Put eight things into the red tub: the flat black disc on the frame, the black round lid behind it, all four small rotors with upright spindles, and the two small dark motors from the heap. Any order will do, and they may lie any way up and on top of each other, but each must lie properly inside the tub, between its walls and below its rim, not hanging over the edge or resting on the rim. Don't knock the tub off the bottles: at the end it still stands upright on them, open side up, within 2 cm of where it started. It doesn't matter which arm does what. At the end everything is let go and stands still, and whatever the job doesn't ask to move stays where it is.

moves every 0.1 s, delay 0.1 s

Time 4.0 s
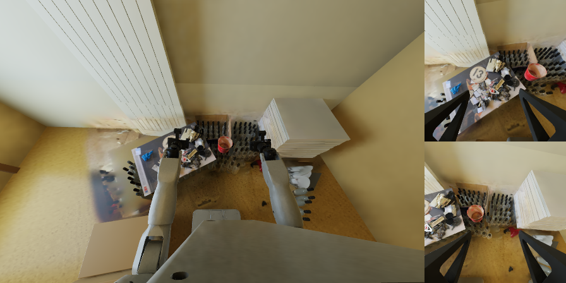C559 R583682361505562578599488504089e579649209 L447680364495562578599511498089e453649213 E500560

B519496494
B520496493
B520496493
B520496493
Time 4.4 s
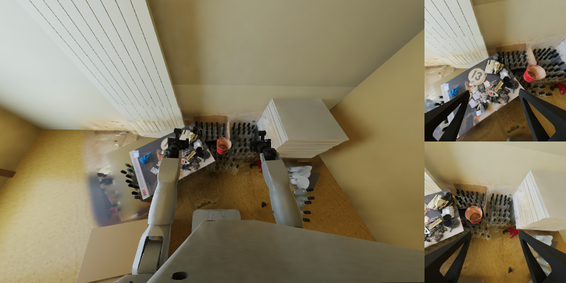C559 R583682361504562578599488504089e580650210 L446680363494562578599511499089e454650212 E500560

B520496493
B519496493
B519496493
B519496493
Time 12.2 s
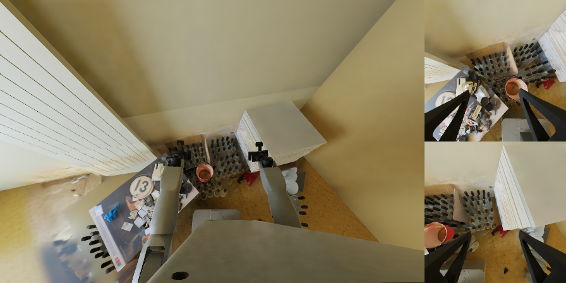C560 R585709346504574567599490505089e579651203 L449702342495579561600507499089e457651201 E500560

R503535482494501501500 L503529474490498498500
R504535482493501501500 L503529474491498498500
R503534482493501501500 L503529473491499498500
R503533482494500501500 L502529472490499498500
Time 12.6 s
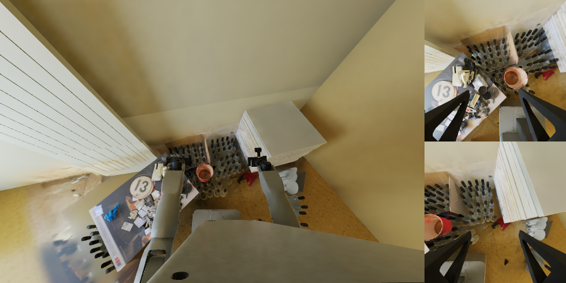C560 R587723339504580560600491504089e579651202 L450713332496587550600505500089e457651198 E500560

R503533483494500501500 L501529473490499499500
R503533483494501501500 L498529473489499500500e434492499
R503534483494501501500 L492531470488499500500e434490502
R502532484494501501500 L485533469487499501500e445490503
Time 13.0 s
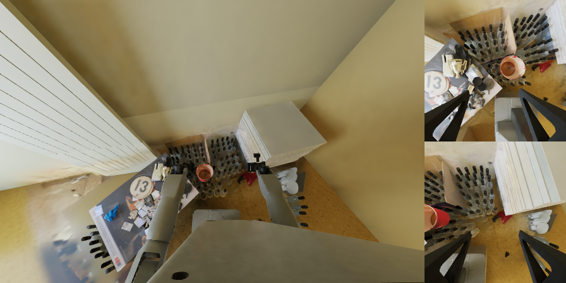C560 R588736332504585553600493504089e579651202 L454723322499592540600500501089e448650195 E500560

R502531485494501501500 L483535467487499501500e457491504
R502531487494500501500 L484532471489499501500
R502531487494500501500 L490527476491499500500
R503531486494501501500 L496524479493501499500
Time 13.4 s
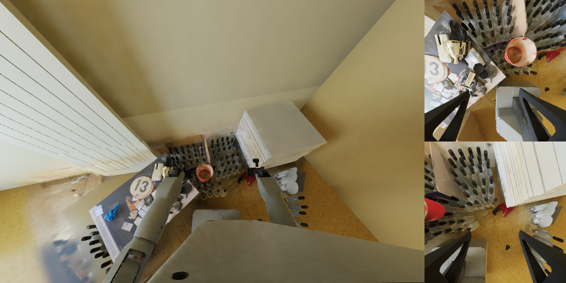C560 R590750324504590544600494504089e579651204 L448736310498597524600501504089e433647196 E500560

R502531486494501501500 L495522480494502500500
R502531486494500501500 L493520482495503500500e476492506
R501531487495500501500 L492520483497505501492e468489507
R502531487495500501500 L487518485498506502492
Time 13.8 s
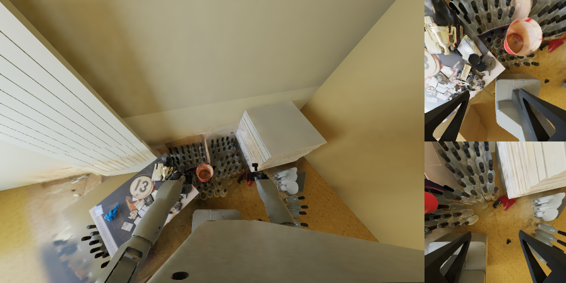C560 R592763318503593536600495504089e579651209 L450745301501599516600499499087e428645197 E500560

R503531487494501501500 L482516488499505503500
R502531487494501501500 L487516487499506501500e476490508
R502530488494501501500 L493518485499507500500e475489510
R501529488495500501500 L489517485498506501500
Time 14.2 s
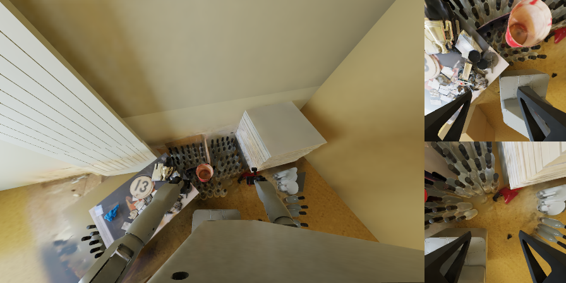C560 R593776311503596528600496503089e579651216 L447752295501599514600500491081e419642199 E500560

R500530488495500501500 L481515490499505503491
R500531488494501501500 L487516489499506502491
R500530489494501501500 L491516487499507501495e484492510
R499522498496500501500 L490517485498506501495e484492510
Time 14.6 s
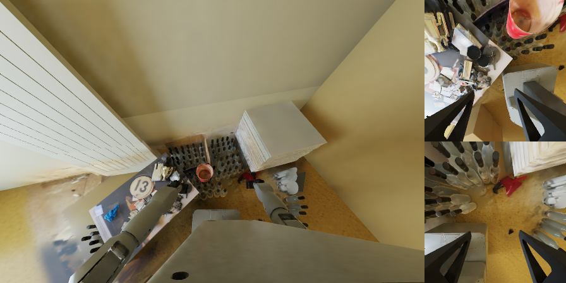C560 R595790303502598520600498502089e579649228 L443759289501599512598502482072e413639201 E500560

R499513503497500501500 L490509493499503500495
R499506503497500500500 L489501504
R499511498495500500500 L491505500501503501500
R498513499495500501500e498505522 L496506497500503501500
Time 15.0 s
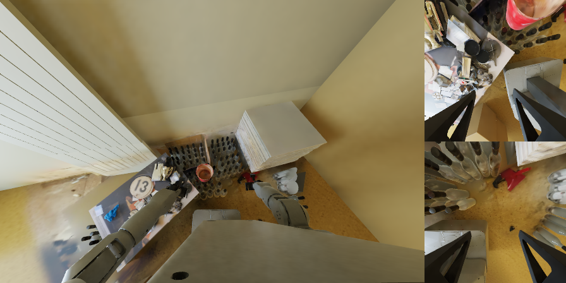C560 R595795301501599514600498501089e577645246 L440763285501599510597502478067e409638203 E500560

R499522492494500501500e500517512 L495513491499504500500
R500519492495500501500 L495512491e483508502
R500524490496500500500 L491516488498504501495e479509503
R501519494496500500500 L491510495500503501495
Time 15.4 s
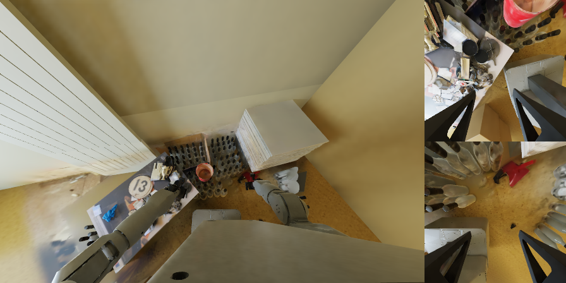C560 R592796295500600508600500502089e575643247 L438760275502600509596500473066e403635196 E500560

R501524490496500500500 L489513497501503501500
R502520494496500500500 L494510496
R501524494496500501500 L493515490499504501500e482511502
R501518498497500501500 L495512491499503501500e483508505
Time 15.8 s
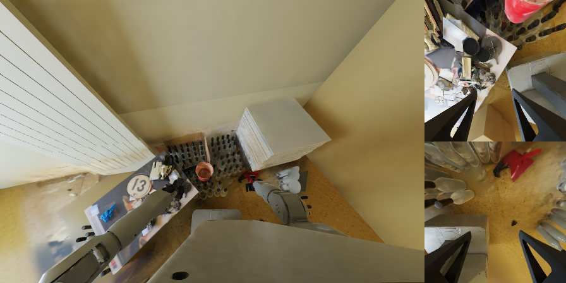C559 R588792301500600502600500502089e571639258 L431752285501600509595501470062e394627207 E500560

R503524496 L490515491499504501495
R504519497 L489509500500502501495
R503526494 L490513495499504501500
R503521494 L495511494499503500500
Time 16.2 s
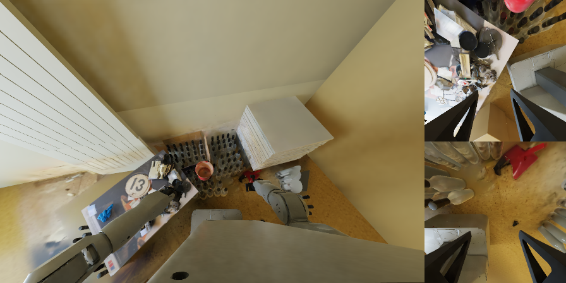C559 R592795299499600501600501499089e574643255 L432753282501600508593502463057e389626209 E500560

R503528491 L494514491499504500500e484509505
R502531490501500499500 L492519486499505501495e482509505
R503527494499500500500 L490515492499504501495
R502529491499500500500 L488514497500504501500
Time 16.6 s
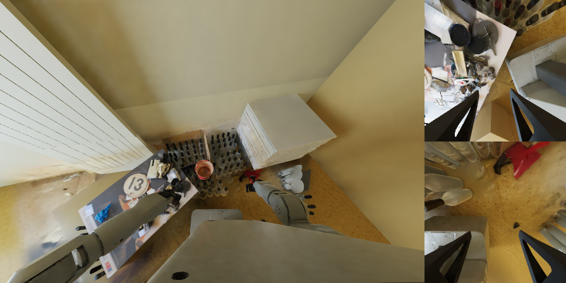C559 R594799298499600501600501503089e578645255 L434753273502600505592500461054e389624205 E500560

R503522496 L492510498
R502525496 L492514493500503501500
R502520497 L495511494
R502525495 L494515489499504501495e486508506
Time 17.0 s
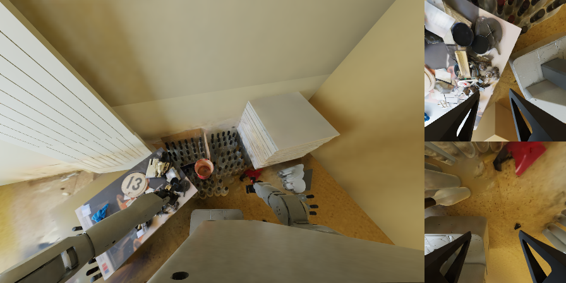C559 R595797294499600501600501501089e578644253 L431746273501600506590502456053e385617206 E500560

R502521497 L495512491499503500495e486505508
R502526496 L490514494499504501500
R502522497 L491509503
R502526496 L492513497500504501500
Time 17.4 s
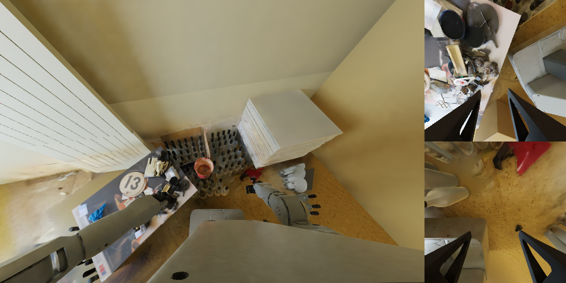C559 R594797294499600501600501500089e577643253 L428743270500600503587501451048e379612209 E500560

R503521497 L496510494
R502525496 L494515490499504500494
R503521498 L494512492499503500494e489506506
R502526497 L492516489499504501500e488507507
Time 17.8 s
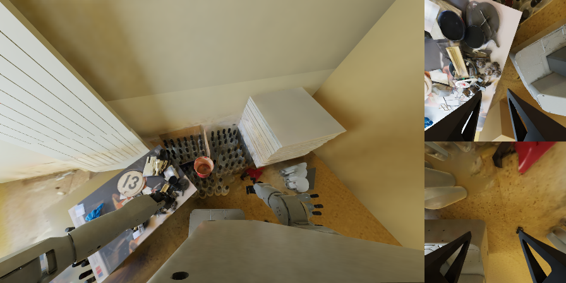C559 R590799293499600501600501501089e573645252 L423740266501600503585501447044e372609208 E500560

R502522499 L493510498500503501500
R502526498 L491511501501504501500
R502521499 L494509500500503501500
R501526497 L493514494499504501494
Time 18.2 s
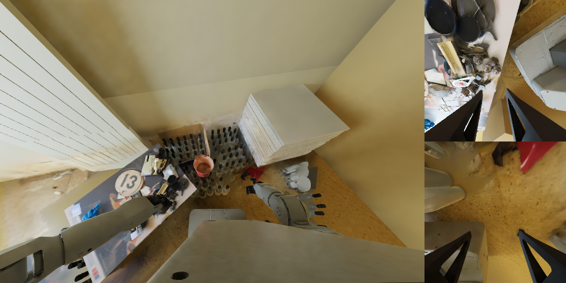C559 R595797294499600501600501501089e577643252 L425734264500600502582501443042e373602209 E500560

R502522499 L496511495499503500494
R501526498 L495515492499505500500
R502522499 L495512495499503500500e492508506
R501526499 L493515494499504501500e491510507
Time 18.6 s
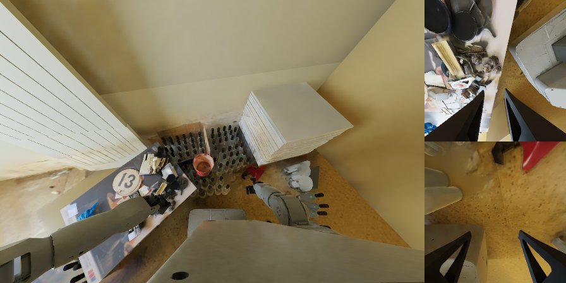C559 R593798294499600501600501500089e575644253 L422731263500600500579500438036e367598212 E500560

R502520499 L495509501
R501525498 L495513503
R502520499 L497511502
R501525499 L497515497
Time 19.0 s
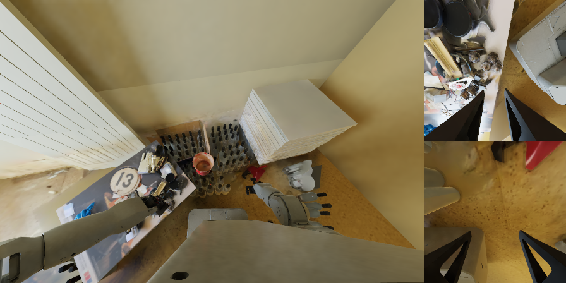C560 R595799287499600501600501501089e578645246 L423730253500600500577500436036e368596205 E500560

R502527499 L497516495
R502528499 L496517494
R502521499 L496514496
R502510500 L497514499
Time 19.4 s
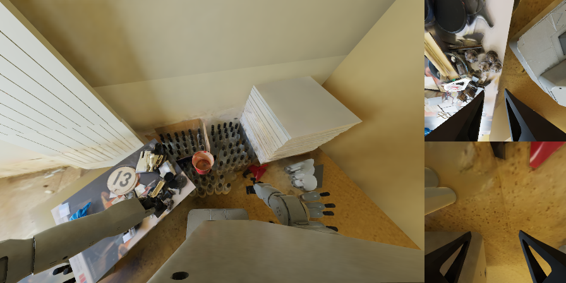C559 R593797292499600501600501501089e576642251 L420724256500600499577499436036e364589209 E500560

R502501499 L498509501e500505506
R501495499e506520451 L498509500e500503506
R500491504e507525435 L499508504
R499490506e507526429 L499508507
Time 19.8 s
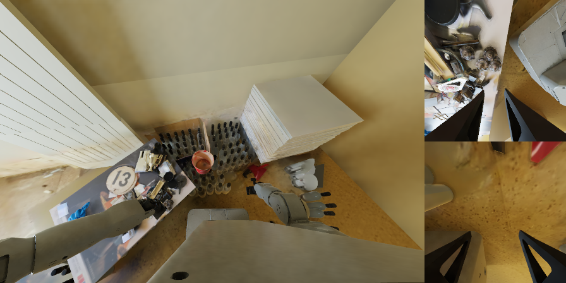C559 R590799292499600500600501501089e573645249 L416728253499600498577499436036e361592209 E500560

R500493487e506521438 L500509502
R501495480e505515452 L500509501
R501496486e503509470 L500509500
R501498494 L500508500
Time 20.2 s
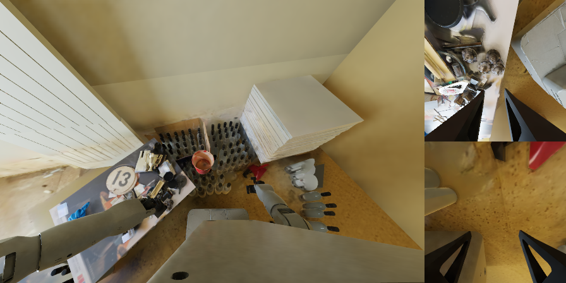C559 R590796290499600500600501501089e574651232 L415731255499600499577500436036e362594210 E500560

R502498504 L501505500
R502498505 L501502500
R502500502
hold
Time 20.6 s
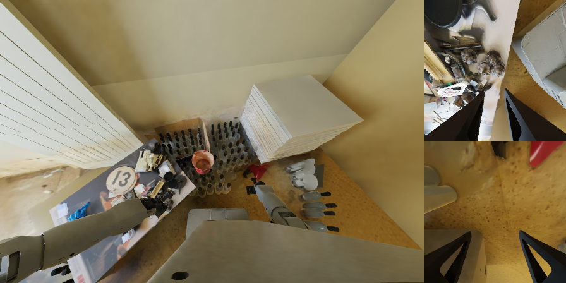C559 R590795290499600500600501501089e575652229 L415732255499600499577500436036e362595210 E500560

R502501500
hold
hold
hold
hold
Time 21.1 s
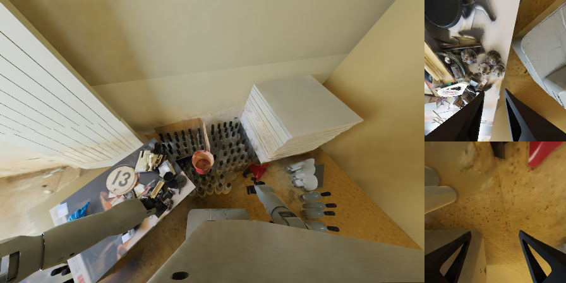C559 R590795290499600500600501501089e575652229 L415732255499600499577500436036e362596210 E500560

hold
L505510499
L510518497
L511516497
L508515498
L502515500
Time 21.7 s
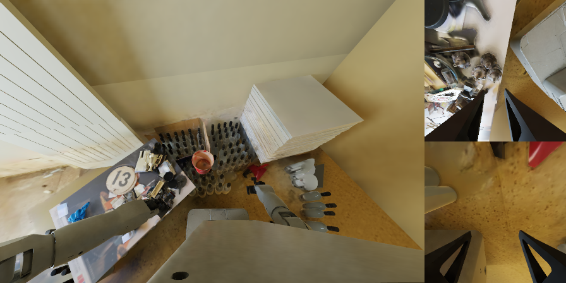C559 R590795290499600500600501501089e575652229 L419737254500600499577499436036e365600210 E500560

L497516501
L499513499
L501510500
L502509501
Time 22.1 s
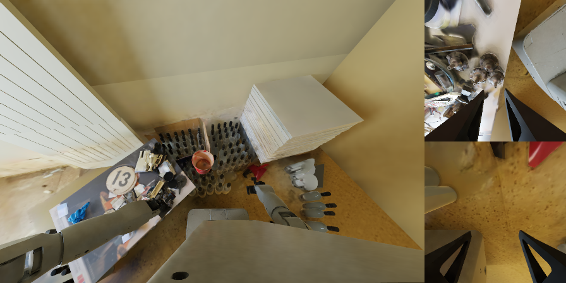C559 R590795290499600500600501501089e575652229 L417742254499600499577501436036e366603210 E500560

L502509500
L500509500
L500508500
L501507500e501503506
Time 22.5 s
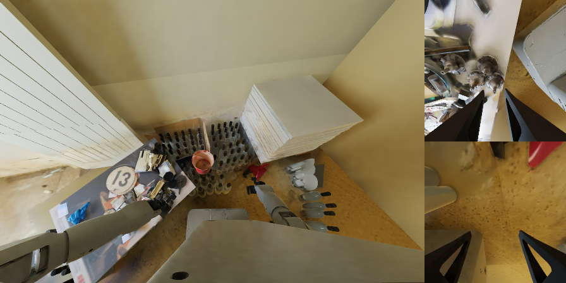C559 R590795290499600500600501501089e575652229 L418745254499600499577500436036e368605211 E500560

L501504501e500501506
L500501504
L499500506
L499500503
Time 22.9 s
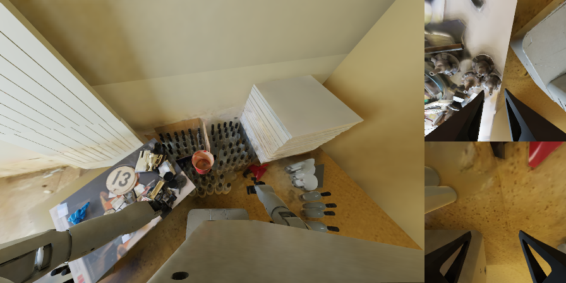C559 R590795290499600500600501501089e575652229 L419746253500600498577499436036e368605212 E500560

L499501501
L499501501
hold
L499501501501500500464
L499501501501500500464
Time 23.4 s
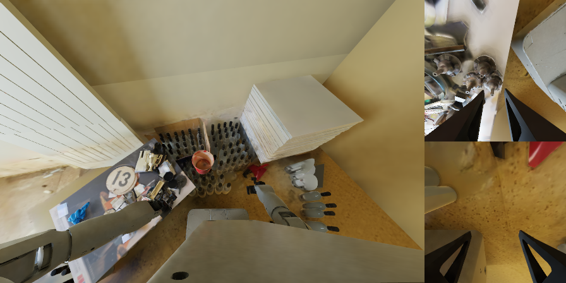C559 R590795290499600500600501501089e575652229 L419746254500600499577500436029e368605212 E500560

L500501500500500500480
L500501499500500500492
L500501500500500500492
L500501500500500500492
L501479501
L502458502
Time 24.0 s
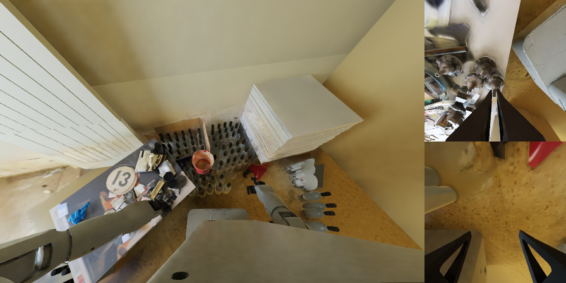C559 R590795290499600500600501501089e575652229 L419745254500600500577500436009e367604212 E500560

L507458511
L507472520501502501492
L515484527501503501492
L525486529500503499492
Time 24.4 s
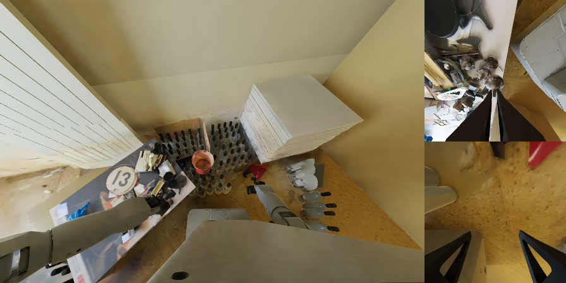C559 R590795290499600500600501501089e575652229 L420732258498600499576501435009e364598213 E500560

L526488532501503498492
L525488532501503499492
L522488530
L524488530501502499492e507507524
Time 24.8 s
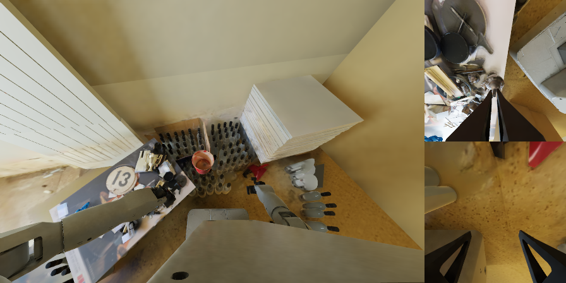C559 R590795290499600500600501501089e575652229 L429727270499600499574501432009e366602218 E500560

L525488530501503499492e507506527
L524487535501504499492e508506528
L523485539502503500492
L524485540502502499492
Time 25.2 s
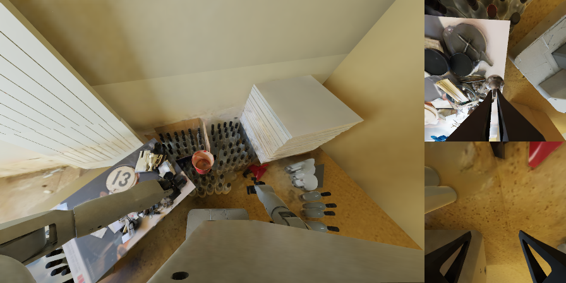C559 R590795290499600500600501501089e575652229 L437723279499600499571500430009e369604226 E500560

L524488532501503499492
L523488531500503500492e508490548
L523484540501503501492e511487554
L526481548502504500492e513486557
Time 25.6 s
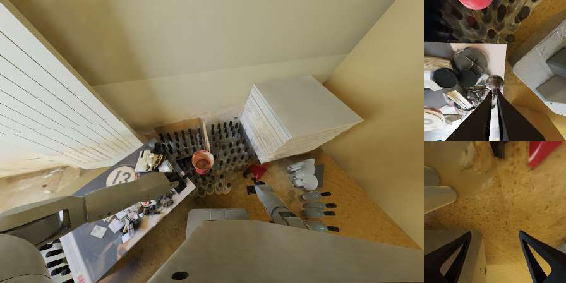C559 R590795290499600500600501501089e575652229 L445720287501600498569498428009e372605236 E500560

L529478554502505500492e517485560
L533477556502506500492e520484563
L534477557502506500492e523483564
L535478558502506501492e526482565
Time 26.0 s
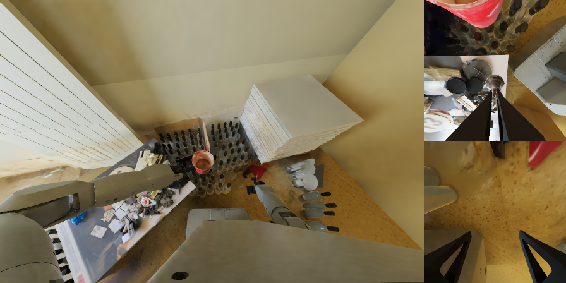C559 R590795290499600500600501501089e575652229 L451716297501600499567499426009e375602249 E500560

L535480559502506501492e529483563
L536481560502505500492e531483561
L535483561502505500492e533485557
L534485558502504500492e534487551
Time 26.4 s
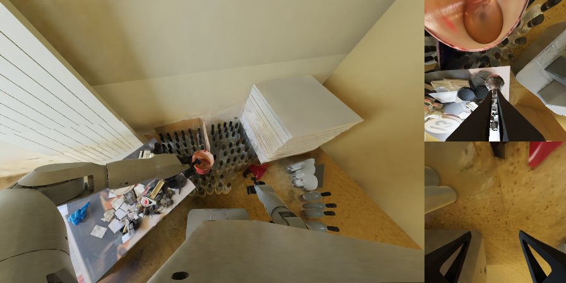C559 R590795290499600500600501501089e575652229 L458713309500600499563499423009e382598264 E500560

L530488552503503500492e531491541
L524492538502503500492
L516497521
L506502507
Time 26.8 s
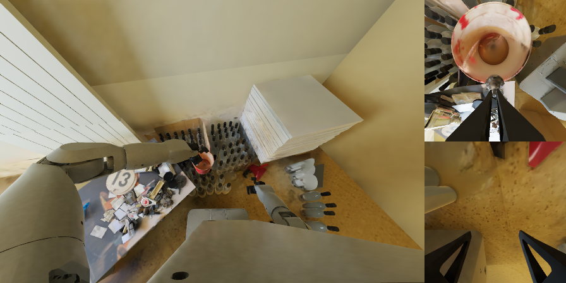C559 R590795290499600500600501501089e575652229 L470709328501600502560501420009e392595278 E500560

L504502507
L505501508
L505500511500501500492
L508499509
